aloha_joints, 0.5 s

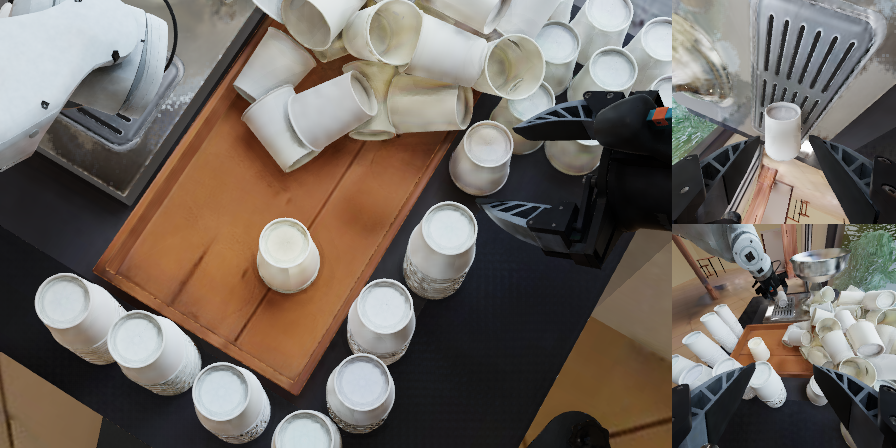R joints -29 -31 17 -98 57 24 42, 429 -60 188, 12 81 -57, 96 -25 -15, 70. L joints 14 -37 9 -86 29 44 -67, 505 381 87, 31 47 -83, -95 11 -30, 61. Camera 143 28 959, 27 5 -96, 19 -98 0
[0.244, -0.651, 0.159, -1.504, 0.499, 0.762, -1.162, 0.76, -0.502, -0.534, 0.289, -1.712, 0.995, 0.424, 0.737, 0.87]

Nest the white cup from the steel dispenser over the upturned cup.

[0.269, -0.687, 0.152, -1.434, 0.481, 0.729, -1.140, 0.77, -0.502, -0.534, 0.289, -1.712, 0.995, 0.424, 0.737, 0.89]
